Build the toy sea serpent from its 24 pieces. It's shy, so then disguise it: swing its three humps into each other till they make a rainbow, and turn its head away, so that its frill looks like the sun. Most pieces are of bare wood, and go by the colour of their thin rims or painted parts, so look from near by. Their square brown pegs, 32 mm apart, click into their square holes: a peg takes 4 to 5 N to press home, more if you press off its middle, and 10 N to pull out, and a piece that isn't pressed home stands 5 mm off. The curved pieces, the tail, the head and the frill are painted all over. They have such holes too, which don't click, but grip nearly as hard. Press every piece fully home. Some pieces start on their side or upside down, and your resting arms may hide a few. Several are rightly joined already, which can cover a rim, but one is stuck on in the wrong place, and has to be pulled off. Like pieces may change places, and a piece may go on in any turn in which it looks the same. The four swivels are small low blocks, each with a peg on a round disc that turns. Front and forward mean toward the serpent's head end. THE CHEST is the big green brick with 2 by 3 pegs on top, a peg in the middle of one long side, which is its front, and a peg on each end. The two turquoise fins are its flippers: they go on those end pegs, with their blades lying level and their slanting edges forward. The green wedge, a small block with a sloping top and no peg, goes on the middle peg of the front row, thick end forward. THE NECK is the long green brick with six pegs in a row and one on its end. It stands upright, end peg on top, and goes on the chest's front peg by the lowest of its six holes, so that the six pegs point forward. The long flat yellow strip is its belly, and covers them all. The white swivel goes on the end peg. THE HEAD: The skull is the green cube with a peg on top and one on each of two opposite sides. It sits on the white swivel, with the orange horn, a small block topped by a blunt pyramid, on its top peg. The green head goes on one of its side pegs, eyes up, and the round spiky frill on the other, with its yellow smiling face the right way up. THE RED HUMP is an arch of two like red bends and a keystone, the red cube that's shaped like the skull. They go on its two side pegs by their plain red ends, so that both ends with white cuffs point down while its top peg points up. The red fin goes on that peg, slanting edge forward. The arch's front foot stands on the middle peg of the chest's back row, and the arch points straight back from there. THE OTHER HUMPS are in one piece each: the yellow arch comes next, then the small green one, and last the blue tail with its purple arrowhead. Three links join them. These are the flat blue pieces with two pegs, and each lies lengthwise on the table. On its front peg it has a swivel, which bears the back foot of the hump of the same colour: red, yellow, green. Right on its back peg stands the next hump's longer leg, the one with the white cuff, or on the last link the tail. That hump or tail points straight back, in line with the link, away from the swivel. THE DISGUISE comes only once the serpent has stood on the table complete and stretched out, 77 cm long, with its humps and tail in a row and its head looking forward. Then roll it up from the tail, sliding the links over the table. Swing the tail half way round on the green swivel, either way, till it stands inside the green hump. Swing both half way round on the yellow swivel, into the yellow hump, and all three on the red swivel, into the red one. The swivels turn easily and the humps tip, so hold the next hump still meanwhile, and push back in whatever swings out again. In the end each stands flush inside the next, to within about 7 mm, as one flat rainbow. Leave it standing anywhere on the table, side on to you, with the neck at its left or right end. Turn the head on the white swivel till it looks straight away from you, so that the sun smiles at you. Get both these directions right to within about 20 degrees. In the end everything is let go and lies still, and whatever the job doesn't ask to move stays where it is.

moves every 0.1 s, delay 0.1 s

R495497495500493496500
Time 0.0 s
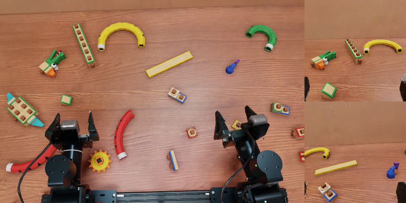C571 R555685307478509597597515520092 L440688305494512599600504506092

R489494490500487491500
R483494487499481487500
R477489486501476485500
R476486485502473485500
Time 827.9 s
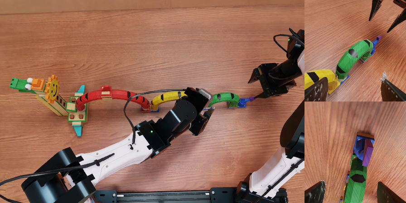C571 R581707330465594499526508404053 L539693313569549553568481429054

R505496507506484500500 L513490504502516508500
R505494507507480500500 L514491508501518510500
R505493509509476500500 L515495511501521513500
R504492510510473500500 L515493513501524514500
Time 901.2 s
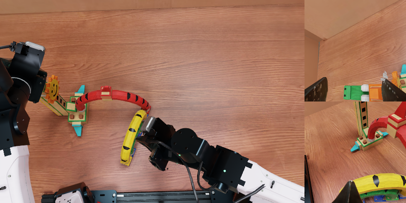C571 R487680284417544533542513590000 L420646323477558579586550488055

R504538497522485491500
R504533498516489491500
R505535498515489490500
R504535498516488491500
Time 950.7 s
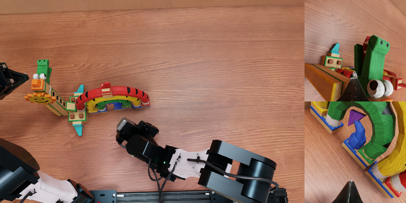C571 R479719307455551574561457567000 L408673328548571552574436519000

L512469467508497508500
L517471463509496508500
L519476463509495509500
L520479463509494509500
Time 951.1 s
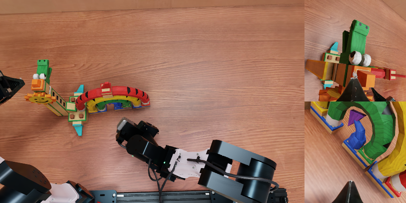C571 R479719307455551574561457567000 L412663318541570559579440516000

L512486475507495507500
L513491475507494506500
L516497472507492506500
L522495465508491507500
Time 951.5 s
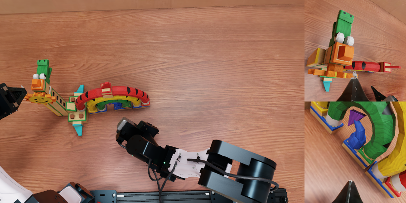C571 R479719307455551574561457567000 L418658309531567568584447514000

L524497463510489509500
L523505465511488510500
L519512470509489506500
L514523475508487504500
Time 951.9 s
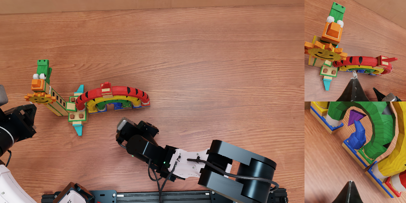C571 R479719307455551574561457567000 L427656297516559579589456515000

L509534480509486503500
L507537483507486501500
L499539490505486496500
L490543497504486493500
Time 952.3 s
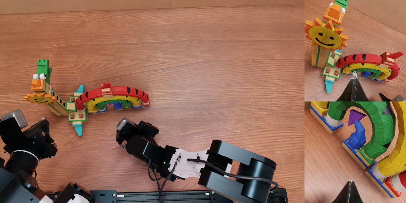C571 R479719307455551574561457567000 L431663292505551586590461518000

L485550500502486490500
L489539499501489491500
L489537501501489490500
L487540503501489490500
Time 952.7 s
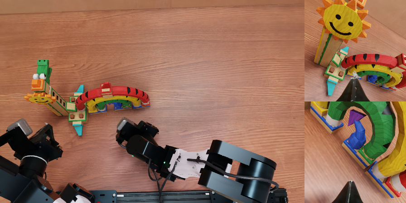C571 R479719307455551574561457567000 L428675293499547588585454525000

L487548503500488487500
L490539500499490489500
L491534500497491488500
L490532501497492489500
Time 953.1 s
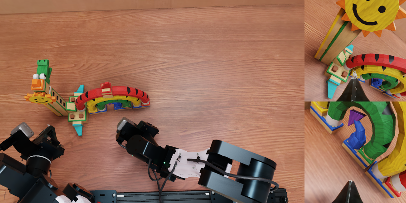C571 R479719307455551574561457567000 L425687295498546589578445530000

L489537502495491486500
L490540501494491485500
L491542503491492482500
L492545504489493479500
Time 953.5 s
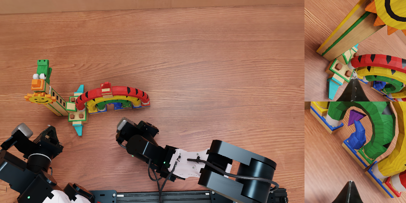C571 R479719307455551574561457567000 L422694296500549587569438536000

L491542506488493478500
L492537508488494479500
L491533510488495481500
L489529512488496483500
